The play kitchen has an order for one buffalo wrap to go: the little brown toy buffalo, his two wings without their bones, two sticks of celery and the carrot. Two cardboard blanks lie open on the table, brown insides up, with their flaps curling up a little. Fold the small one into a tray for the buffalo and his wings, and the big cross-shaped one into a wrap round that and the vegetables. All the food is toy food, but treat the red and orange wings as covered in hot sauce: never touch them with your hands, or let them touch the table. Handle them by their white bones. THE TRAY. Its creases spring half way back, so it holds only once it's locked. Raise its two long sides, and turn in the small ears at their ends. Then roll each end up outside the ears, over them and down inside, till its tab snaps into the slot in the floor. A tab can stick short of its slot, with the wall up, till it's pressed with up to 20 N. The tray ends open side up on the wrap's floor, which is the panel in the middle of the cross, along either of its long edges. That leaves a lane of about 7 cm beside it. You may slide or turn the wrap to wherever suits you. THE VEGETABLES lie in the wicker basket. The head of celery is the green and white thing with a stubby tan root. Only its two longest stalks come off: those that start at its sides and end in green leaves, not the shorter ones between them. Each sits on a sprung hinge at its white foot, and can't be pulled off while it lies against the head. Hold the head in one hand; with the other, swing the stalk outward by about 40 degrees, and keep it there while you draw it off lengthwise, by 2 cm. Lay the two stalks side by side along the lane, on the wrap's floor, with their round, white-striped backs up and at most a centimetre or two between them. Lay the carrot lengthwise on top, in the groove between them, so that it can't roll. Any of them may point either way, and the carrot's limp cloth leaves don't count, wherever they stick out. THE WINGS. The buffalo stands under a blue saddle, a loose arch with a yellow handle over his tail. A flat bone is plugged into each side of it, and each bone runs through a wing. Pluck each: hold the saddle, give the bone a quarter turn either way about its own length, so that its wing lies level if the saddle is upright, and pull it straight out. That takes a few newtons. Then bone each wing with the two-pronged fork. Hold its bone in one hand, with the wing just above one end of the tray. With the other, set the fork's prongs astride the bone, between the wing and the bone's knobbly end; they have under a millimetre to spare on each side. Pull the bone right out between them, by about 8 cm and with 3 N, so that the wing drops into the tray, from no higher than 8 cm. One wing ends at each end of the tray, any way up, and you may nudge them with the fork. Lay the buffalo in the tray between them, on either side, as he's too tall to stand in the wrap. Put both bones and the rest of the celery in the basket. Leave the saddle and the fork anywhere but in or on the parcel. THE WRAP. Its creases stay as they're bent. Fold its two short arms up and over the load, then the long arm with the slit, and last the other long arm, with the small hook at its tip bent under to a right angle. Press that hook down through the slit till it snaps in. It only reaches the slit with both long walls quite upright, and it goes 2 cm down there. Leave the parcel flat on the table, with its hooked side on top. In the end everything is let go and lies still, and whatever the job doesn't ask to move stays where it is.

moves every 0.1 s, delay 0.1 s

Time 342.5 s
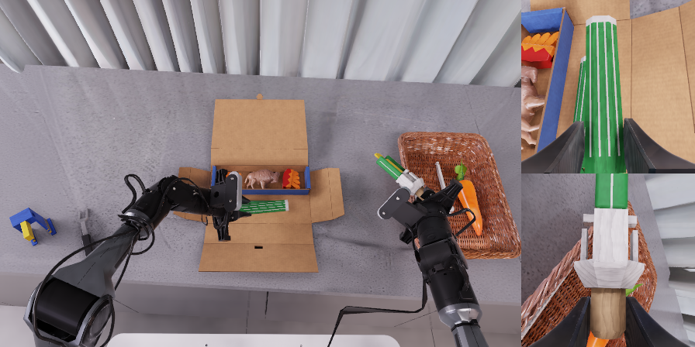C561 R589676336528557577547422541022 L493696336567571520508520402025

R526508499492514510490 L500509494496502501490
R526508499492514510490 L500509495496502501490
R525509499492513511490 L500509495496502501490
R524509498492513511490 L500509494496502501490
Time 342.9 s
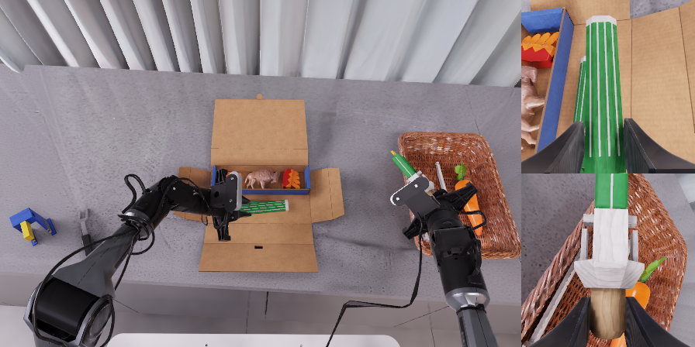C561 R595679335528568567569437536022 L493696336567571520508519402025

R523509497493512512490 L500509494496502501490
R523510497493512512490 L501509494496502501490
R522510497494512513490 L500509494496502501490
R521510497494512514490 L500509495496502501490
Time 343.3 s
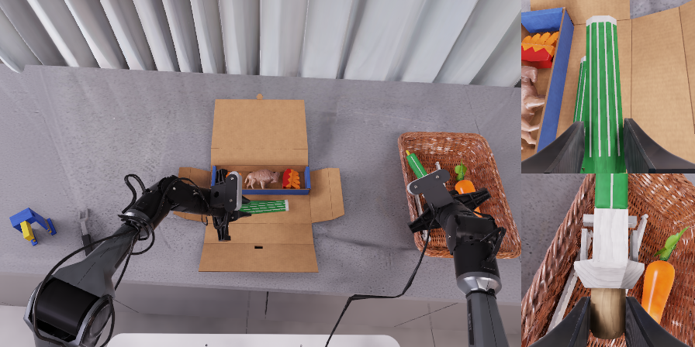C561 R599683335523577559585455527022 L493696336567571520508519402025

R520510497495512515490 L500509495497502501490
R519510497495511516490 L500509494497502501490
R515507497496507510490 L500510494496502501490
R513507497497506509490 L500510494496502501490
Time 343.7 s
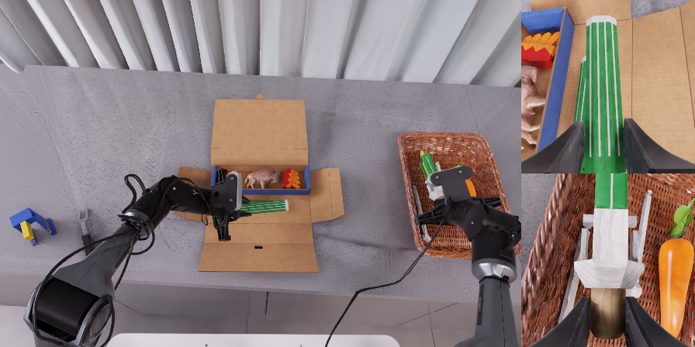C561 R604686335514583554596475514022 L493696337567571520509520402025

R513506496497505508490 L500510494496502501490
R513507496497506510490 L501509494496502501490
R510505495497503506490 L500509494496502501490
R509505495497503506490 L500509494496502501490
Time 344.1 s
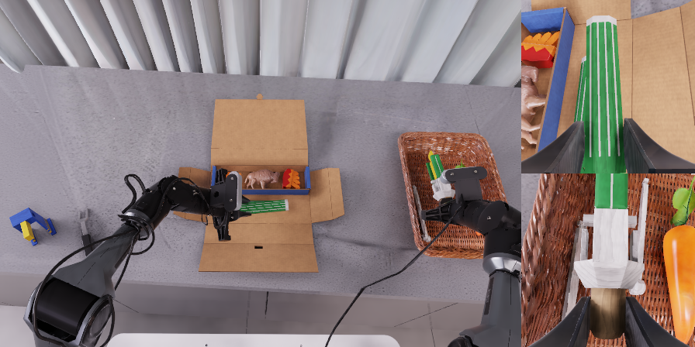C561 R606688335507585553599488506022 L493696337567571520509520402025

R509506495497504507490 L500510494496502501490
R510507495497505510490 L500509494496502501490
R508506495497503508490 L500509494496502501490
R505503495497501504490 L501509494496502501490
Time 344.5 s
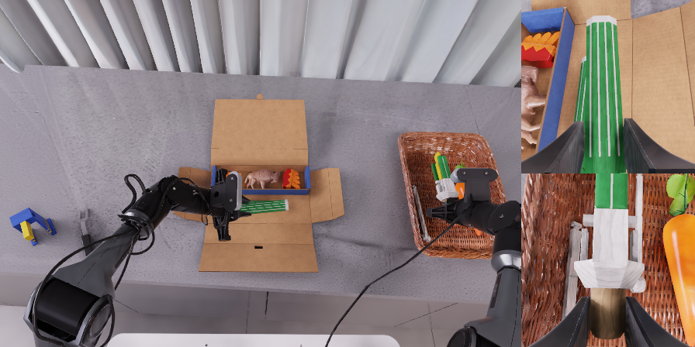C561 R608689335501585553600499499022 L493696337567571520509520402025

R502502494497499501490 L501510494496502501490
R502501494497498499490 L500509494496502501490
R502502494497498499490 L500510494496502501490
R502502494497498499490 L500509494496502501490
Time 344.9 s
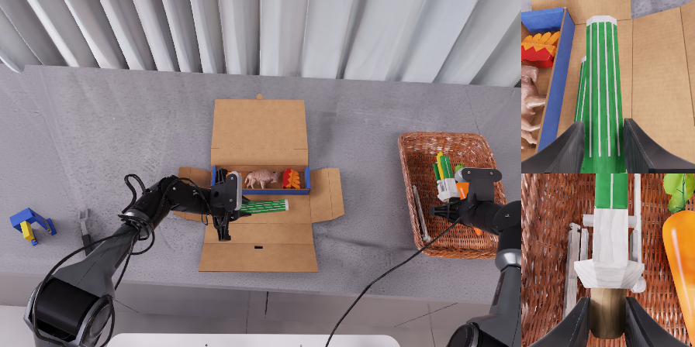C561 R609690335499585553600502497022 L493696337567571520509519402025

R502502494497498499490 L500509494496502501490
R502502494497498499490 L500509494496502501490
R502502494497498498490 L500509494496502501490
R502501494497498498490 L500510494496502501490
R502502494497498499490 L500509494497502500490
R502502494497498499490 L500506495
R502502494497498498490 L500505495
R502502494497498498490 L501504496
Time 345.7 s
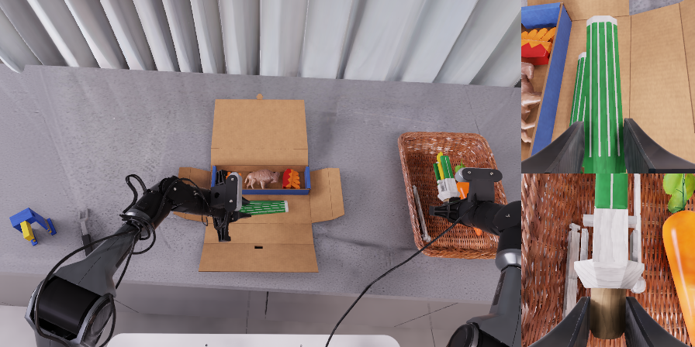C561 R609690335499585553600503497022 L493698336567572519509518402025

R502502494497498498490 L501504496
R502502494497498498490 L501504496
R502502494497498498490 L501504496
R501501494497498499490 L501504496
R501501495498498499490 L500503497
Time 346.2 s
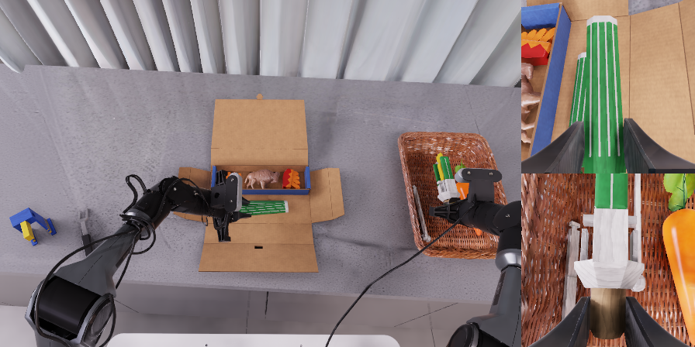C561 R609690334499586552600502498022 L493698336567572519508518402025

R501500497 L500502497
R501499498 L500501498
R501499499 L500501498
hold
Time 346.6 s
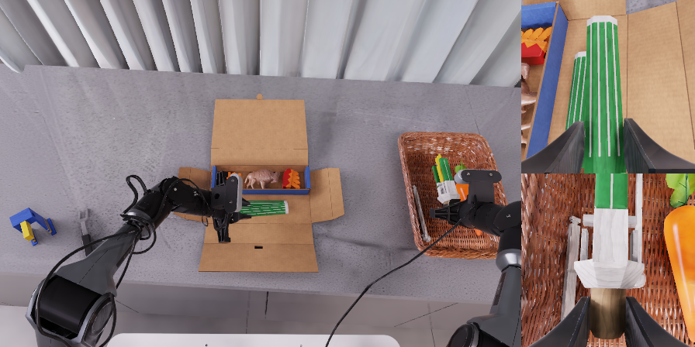C561 R609690334499586551600502499022 L493698336567572518508518402025

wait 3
R501508499 L500507498
R501516499 L501513498499501501490
R501523499 L501518499
R501526500 L501519500
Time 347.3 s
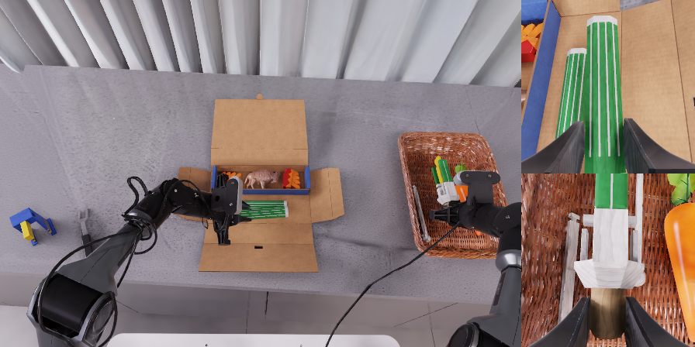C561 R609692333499586551600501500022 L493701334567572516506516401025

R500519501 L500512501
R500517501 L500510503500500500490
R500516501500501500490 L501508503
R500518501 L501509502
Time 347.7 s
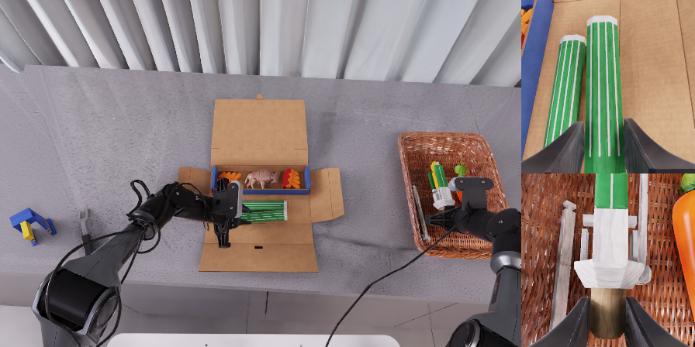C561 R610698333499586551600500501022 L493706335567573516507516401025

R499514501 L501506501
R498512500 L501504503
R498511500 L500503505
R498512500 L500503506
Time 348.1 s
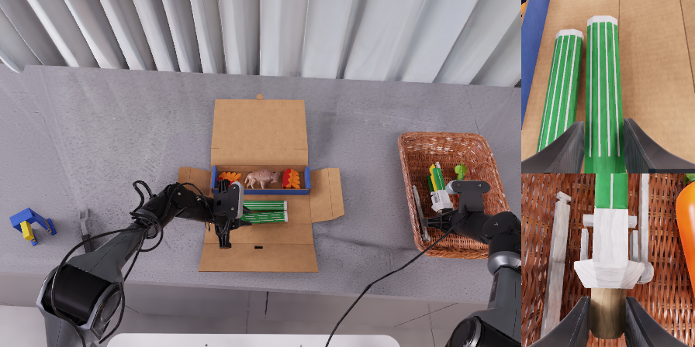C561 R610701333500586550600500500022 L493708335567573515506515401025

R498513501 L501502507
R498513500 L501500509
R498511500 L501498509
R498508500 L500497507
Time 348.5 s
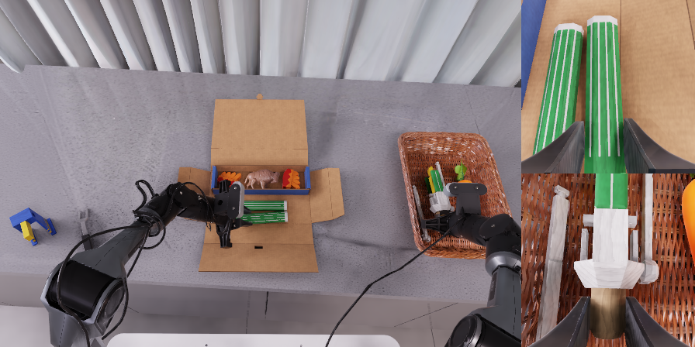C561 R610704333500586550600500500022 L493710336567573514506514401025

R498506500 L500497505
R498505500 L499497504
R498505500 L499497504
R498504500 L500497504
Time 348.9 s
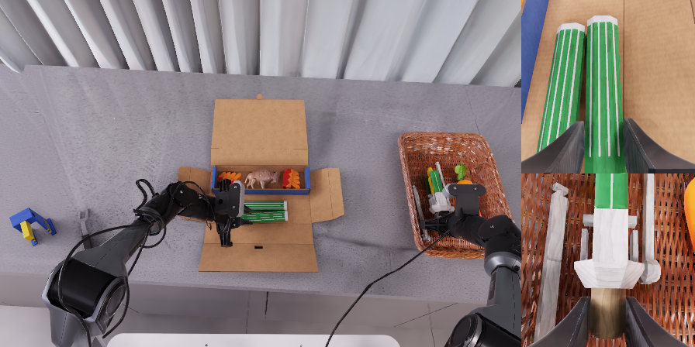C561 R610705333500586551600500500022 L493710336567573514506514401025

R498502499 L500497504
R498502499 L500497504
R498502499 L500497504
R499502499 L500497504
R499502499 L500497503
R498502499 L499497502
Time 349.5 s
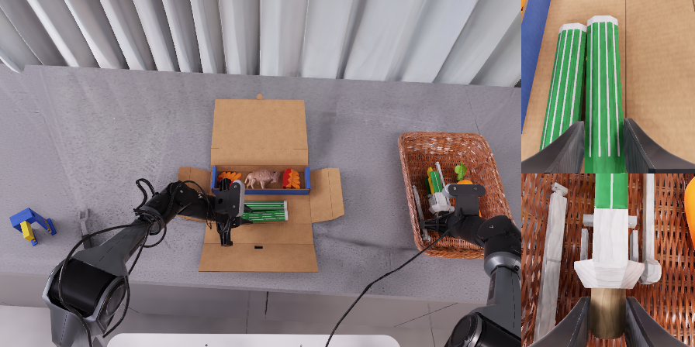C561 R610705333500586551600500500022 L494710337567573515506514401025

R498502499 L499498501
R498502499
R499502499
R499502499
R498502499
R498502499
R498502499
R498502499
R498502499
R499502499
R499502499
R499502499
R499502499
R499502499
R499502499499500501516 L500499500500500500514
R499502499499500501516 L500499500500500500507
R499502499499500501513 L500499500500500500505
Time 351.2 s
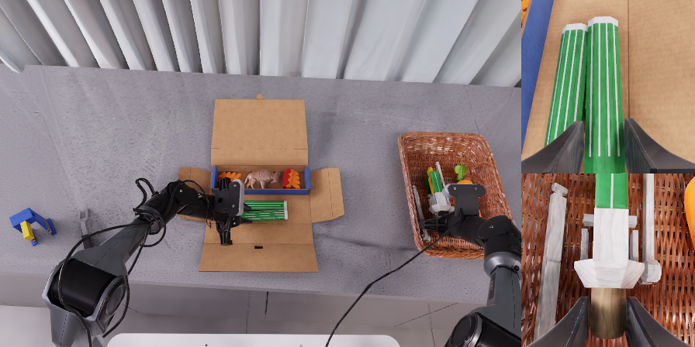C561 R610705333500586551600500499030 L493709337567573515506515401030

hold
hold
hold
hold
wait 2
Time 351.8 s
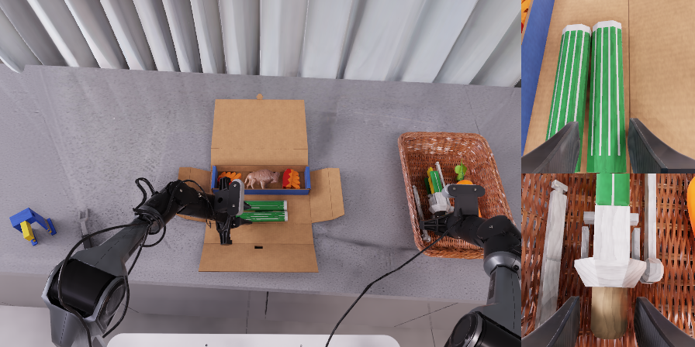C561 R610706333500586550600501499036 L493709337567573515506515401032

R500481500 L500483500
R500463500 L500465501501499500500
R488461505503500502493 L494466502498495499492
R475466509506500505493 L488477503495490498492
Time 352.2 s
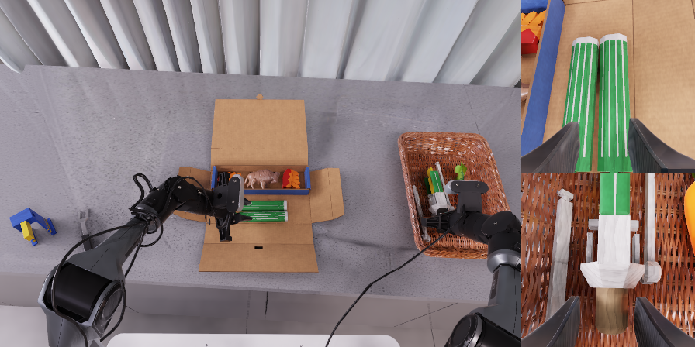C561 R609701334498587550600503499035 L493703338567573517507517402031

R465474513507499507500 L484488504493487497500
R472481512506499506500 L488495504494490498500
R471481514506499507492 L487496503494490498500
R467481515506499509492 L486497503493489498500
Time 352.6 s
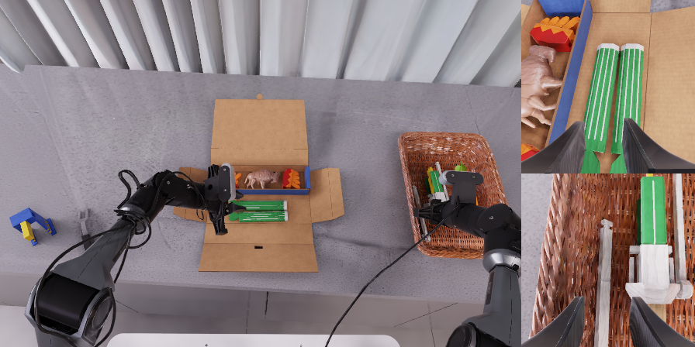C561 R600695336492584553599510500028 L489697340566572521518512402025

R461479518507499511500 L483495504493486497500
R471482513506499508500 L487498502494490498500
R470487513504499509492 L487499502494490497500
R466490515502499511492 L486498503493488497500
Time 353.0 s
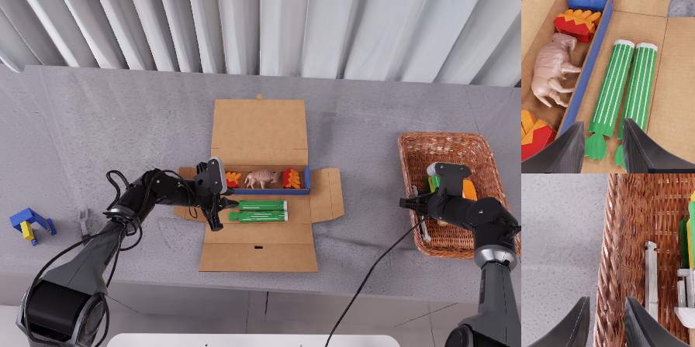C561 R590692341483581556598520501021 L484694342565571526530507405025

R458492518501498514495 L483496504493486496500
R469495513501499511500 L488498503494489497500
R469500513499499511494 L487499504494489497492
R466504514497499512494 L485499505493488497492
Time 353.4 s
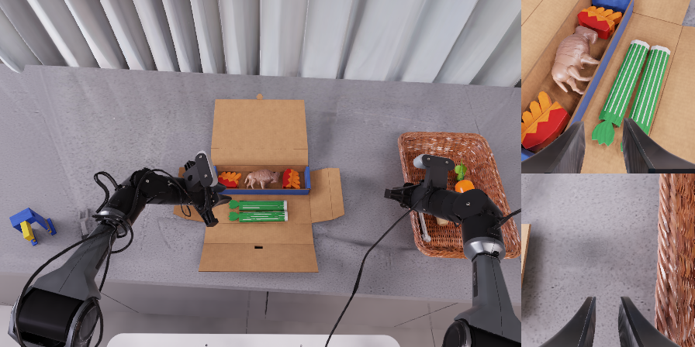C561 R580691345473579556595531502013 L480691343564571530541501409023

R459507516495498514500 L482498506493486496500
R457508516494498515492 L481499506492486496500
R456508516494498515492 L482501506492486496500
R455507516494498515500 L482502506492485496500
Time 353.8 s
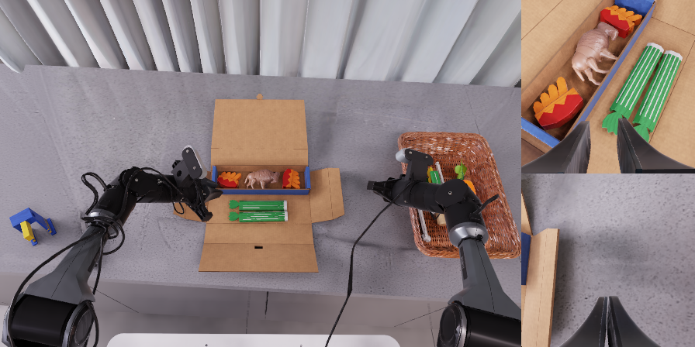C561 R568696350462578550590544500000 L474688345563570534553494415018

R468502511496499511500 L487503504494489497500
R481496505499499507500 L484504505492487496500
R491492501501499504500 L479505508491484495500
R494491501502499503500 L474507509488481494494
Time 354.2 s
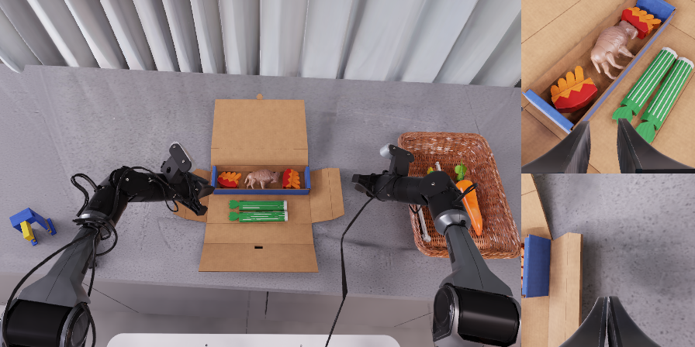C561 R560699353454576545585552497000 L469687346561570537563486424018

R495491500 L472509509487480494494
R495492500 L473512509487480494500
R495492500 L473513509487480493500
R496492500 L473515509486481493500
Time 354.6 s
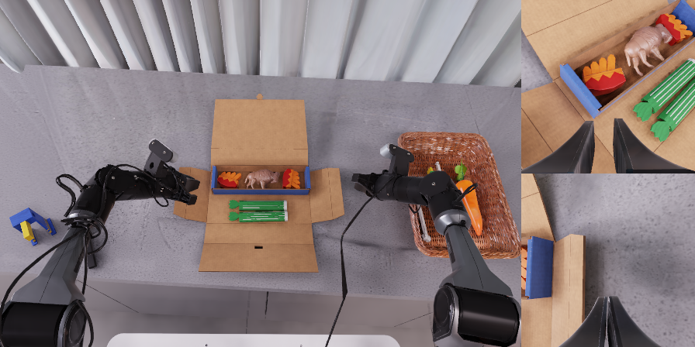C561 R560699353454576546585553497000 L460688349556572541576473441012

R496492500 L473518508486481493500
R495492500 L473520508486481493500
R495492500 L473520509486480493500
R496492500 L475520508486481493488
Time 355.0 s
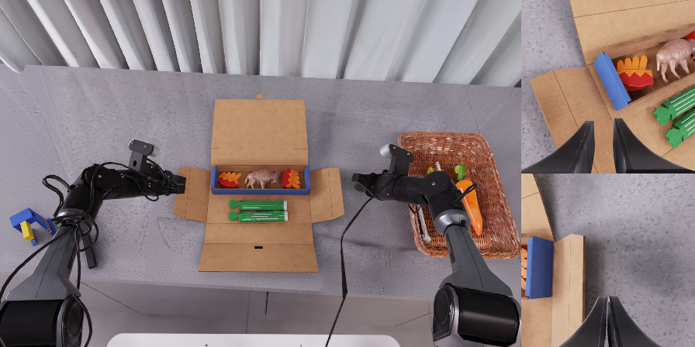C561 R560699353454576546585553497000 L451690351553573543584461462012

R495492500 L478519507488484494488
R496492500 L481517507490487495500
R496492500 L488514505493491497500
R495492500 L490512505494493497500
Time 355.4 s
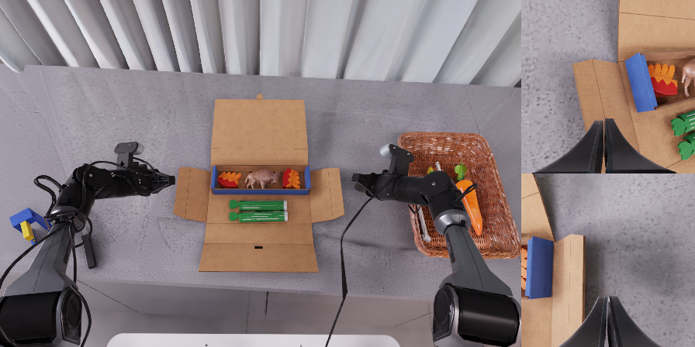C561 R560699353454576546585553497000 L445693352550575544586453482000

R495492500 L491510505495493497500
R496492500 L490510505495493498500
R496492500 L491510505495493498500
R495492500 L491510506496493498500
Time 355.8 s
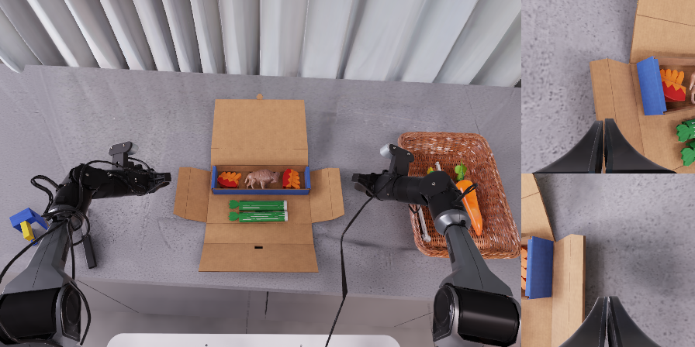C561 R560699353454576546585553497000 L442695353549576543586450490000

R495492500 L490510506496493497500
R496492500 L492509505497495498500
R496492500 L495508504497496499500
R496492500 L498507504
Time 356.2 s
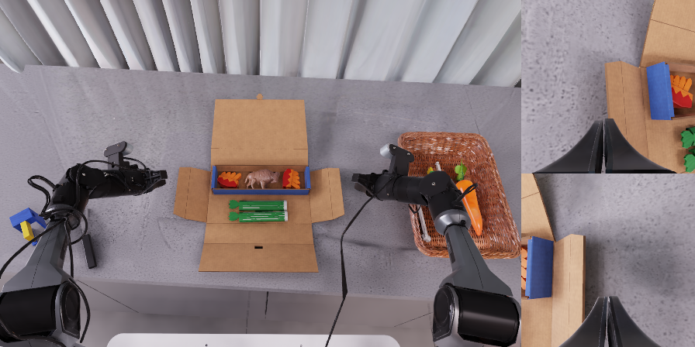C561 R560699353454576546585553497000 L440696353548576544585448496000

R495492500 L499507504
R495492500 L499507503
R496493500 L499507503
R497493500 L499508503
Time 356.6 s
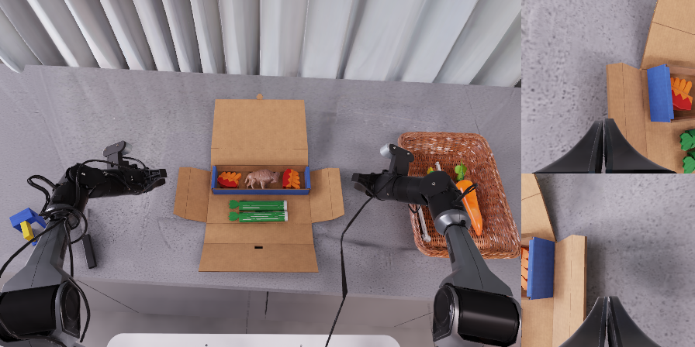C561 R560699353453576546584554497000 L440695353548576544585448498000

R497493500 L499507503
R497493500 L499507503
R497493500 L499508503
R497493500 L499507503
R497494500 L499507503
R498495500 L499507503
R499496499 L499508503
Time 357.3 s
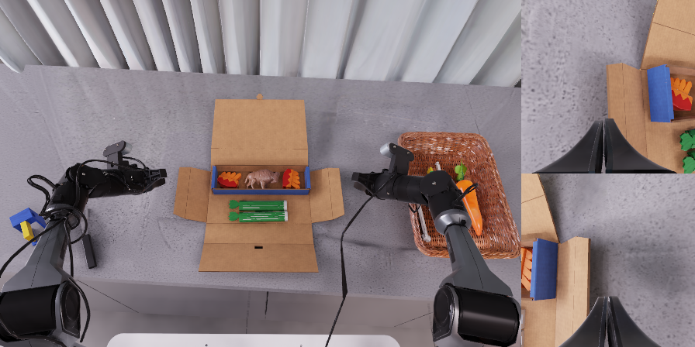C561 R559698354453575546584554498000 L440695353548576544585448498000

R499496499 L499508503
R499497499 L499506502
R499497499 L499505502
R499497499 L499504502
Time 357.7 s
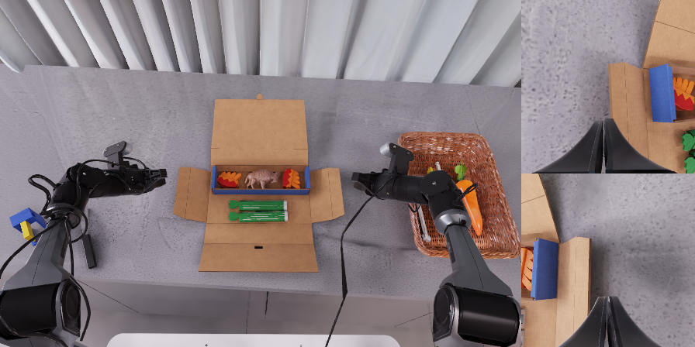C561 R559698354453575547584554498000 L440696354548576543585448498000

R499497499 L499504502
R499497499 L499504502
R499498499 L499504502
L499504502
L499504502
L499503502
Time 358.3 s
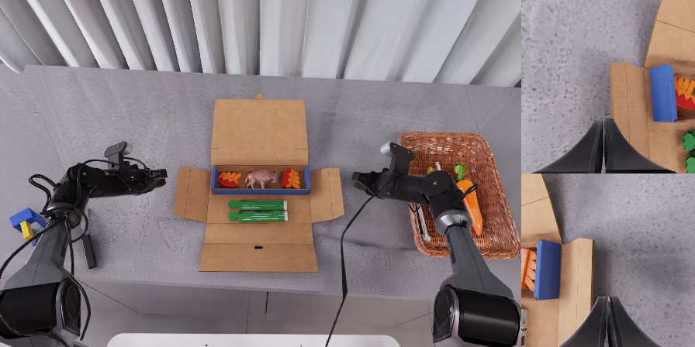C561 R559697354453574547584554499000 L439697354548577543585447499000

L499501502
hold
hold
R498514500497499499500 L501513502499501500500
R496526500495497499500 L503526503498502500500
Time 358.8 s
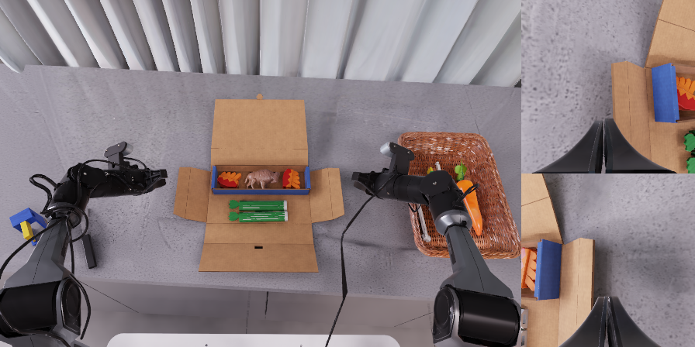C561 R559697354453574547584554499000 L439698354548577543585448499000

R492535500494497499500 L507533502497503501500
R490539499493497499500 L511535501496503500500
R481526501496499500500 L523521499498502500500
R474512502 L532509498
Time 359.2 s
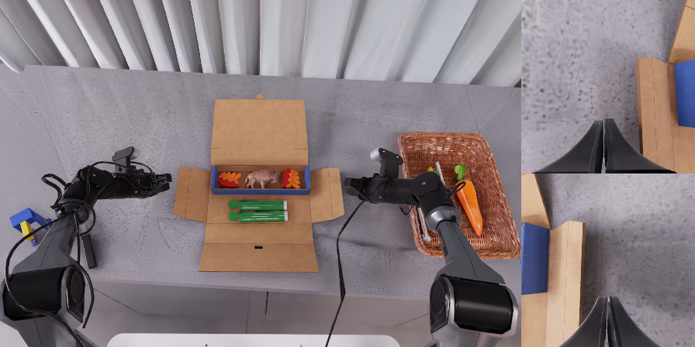C561 R555705353451577540584554500000 L440707355547579539586449499000

R470498502501502500500 L537495498501500499500
R470491502502503500500 L537486498502498498500
R466487506502502500500 L540481502502499498500
R462486509 L543481505502500498500
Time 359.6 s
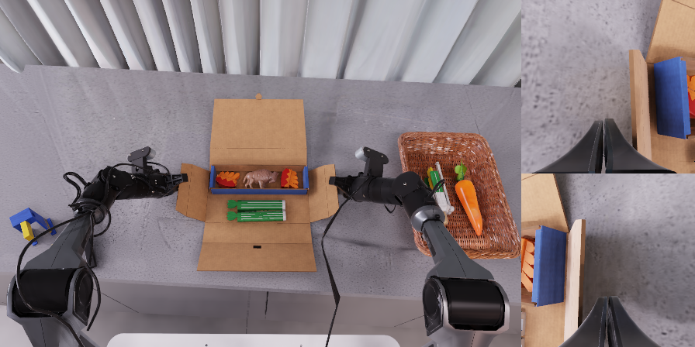C561 R546705354451576542584554499000 L450706356547578541586449500000

R472488510502501499500 L533484506
R478489510503503496500 L529486503503500503500
R482490509504503493500 L524488502503500507500
R487491509504503492500 L519489502503500507500
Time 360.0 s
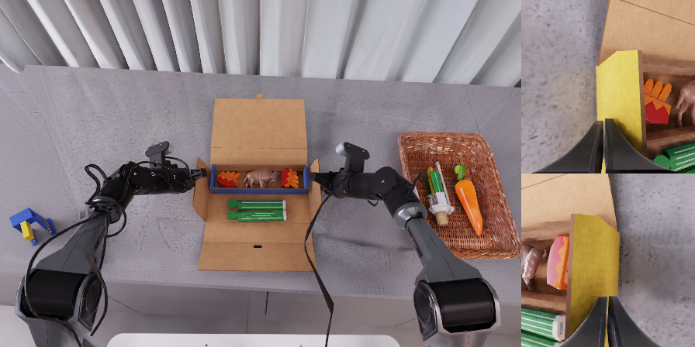C561 R535701355452577542585553500000 L461702357547578541586449499000

R499485509505503488500 L507484502504499512500
R508479510507504483500 L497478502505498516500
R513476507507504480500 L492475500504498520500
R516476504506503478500 L488474498504498522500
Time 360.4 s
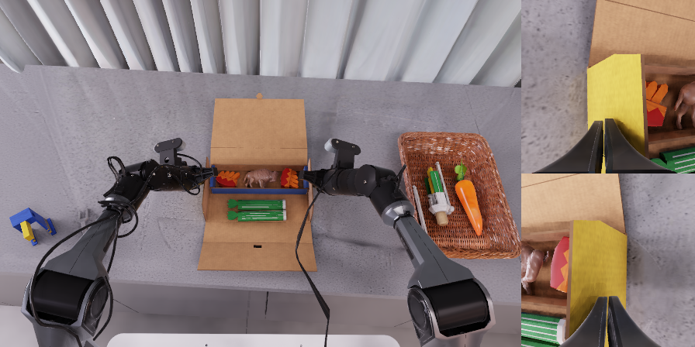C561 R533699355463583543591541499000 L463700357535584542592461499000

R514482505505503484500 L490480498504499516500
R511487508505502491500 L493486501504499509500
R508490510506502496500 L495489503505500504500
R507491511506501497500 L497490504505501503500
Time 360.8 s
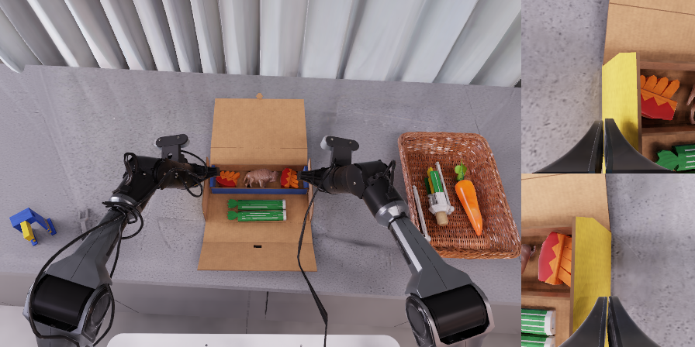C561 R535695353476587542596528498000 L461696356522588541597475501000

R506491512507501497500 L498490504505501502500
R506491512507501497500 L498490504506501502500
R506491512507501497500 L497490505506501503500
R506491512507501498500 L498490505506501503500
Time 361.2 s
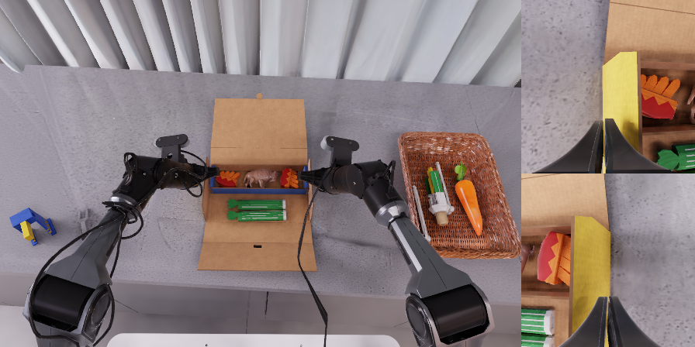C561 R536695353476588542596528498000 L461696356522588541597475501000

R505491512507501498500 L498490505506501502500
R505491512507501498500 L498490505506501502500
R506491512507501498500 L498490505506501502500
R505491512507501498500 L498490505506501502500
R505491512507501498500 L498490505506501502500
R506491512507501498500 L498490505506501502500
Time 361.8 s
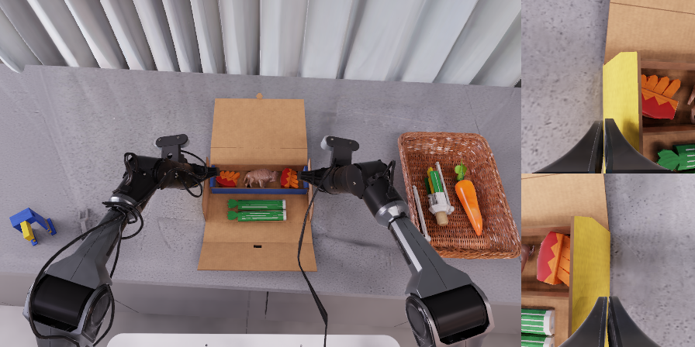C561 R536695353476588542596528497000 L461696356522588541597475501000

R505491512507501498500 L498492504505501502500
R506491512507501498500 L499495503503500502500
R506491512507501497500 L499498501
R506491512507501497500
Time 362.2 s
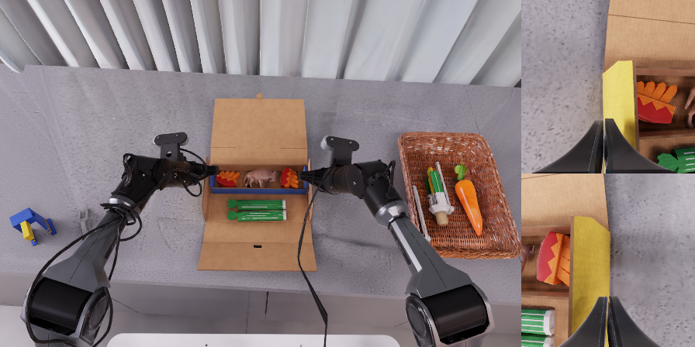C561 R536695353476588542596528497000 L460694356521587544597477499000

R505491512507501498500
R505491512507501498500
R505491512507501498500
R505491512507501498500
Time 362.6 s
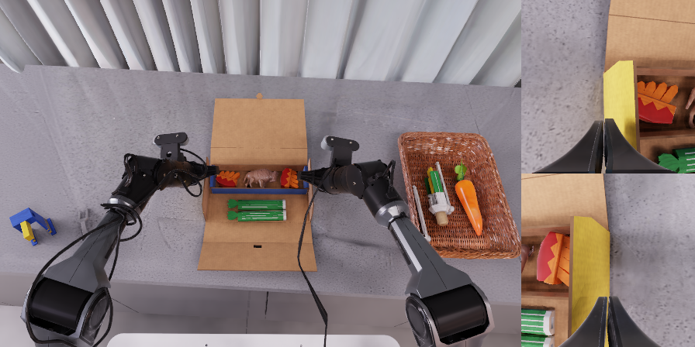C561 R536695353476588542596528497000 L460694356521587545597477500000

R505491512507501498500
R505491512507501498500
R505491511506500498500
R503493508504500499500
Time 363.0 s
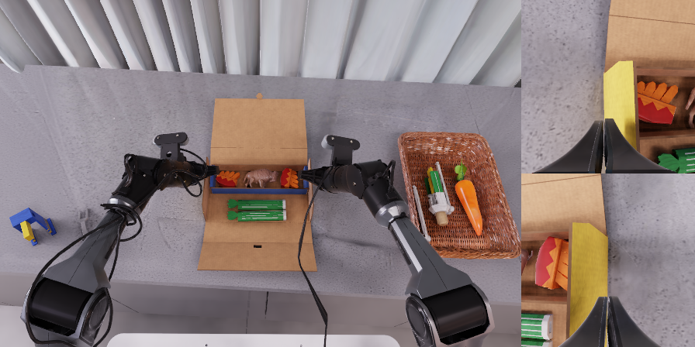C561 R536695354477587544596527498000 L460694356521587545597477500000

R502495505
R502497504
R502498503
R502498503
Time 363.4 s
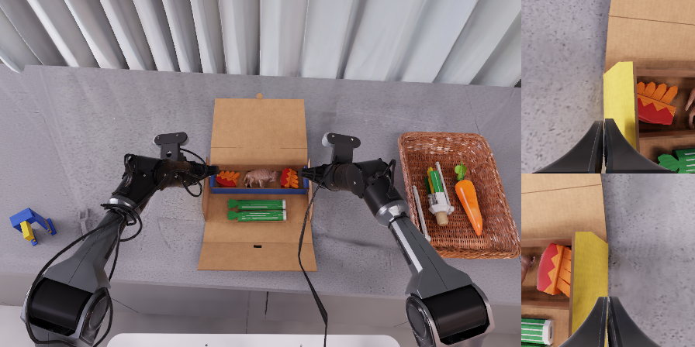C561 R536694355477586546596526498000 L460694357521587545597477500000

R502498503
R493496505503500497500 L509498502500501501500
R483493508504499496500 L518497503501502502500
R480496506503499494500 L521499501500502504500
R481503502501499493500 L518506498497501506500
R488509499498500491500 L512512496496500508500
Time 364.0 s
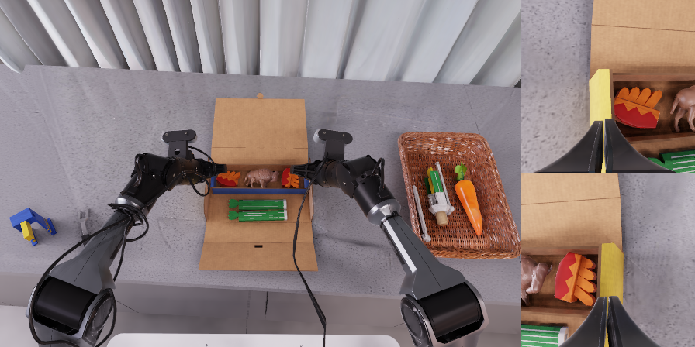C561 R532691357480585549597523500000 L465691358519586547598480497000

R488512498497500490500 L512515495495500509500
R492516498496500488500 L509519495494500512500
R495519497496500486500 L505522494493500514500
R499521497495500485500 L501524493493500515500
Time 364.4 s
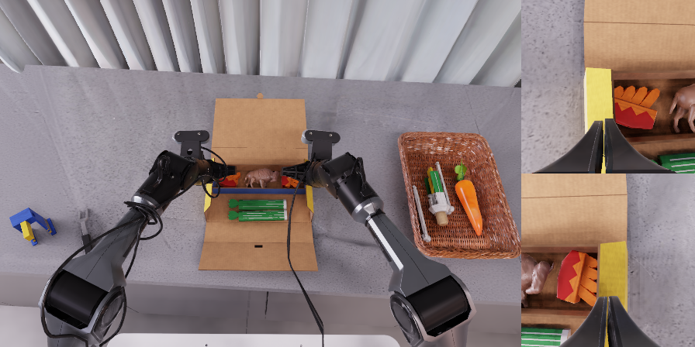C561 R529692357489587548599513499000 L468693357511588546599489498000

R503522496495501486500 L497524493492499514500
R506522496494501486500 L494524493492499513500
R507520496494501488500 L492522493492498512500
R508520496494501488500 L491524492492498512500
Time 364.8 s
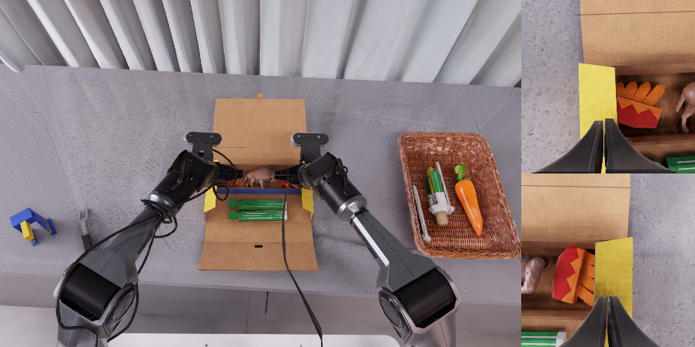C561 R527695357498589546600503499000 L470695357502589545600499497000

R509521495494501487500 L490524492492498513500
R510522495494501487500 L489525491492498513500
R511519495495501489500 L489522491492498511500
R512517495495502491500 L488520492493498509500
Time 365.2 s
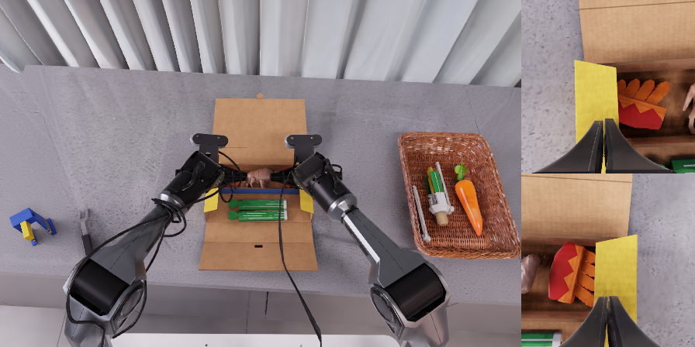C561 R526697357503589545600496500000 L471697357496590544600506498000

R512515495495502492500 L488518491493498507500
R512514495495502492500 L488517491493498507500
R512514495495501493500 L488517491493498507500
R512514495495501493500 L488517491493498507500
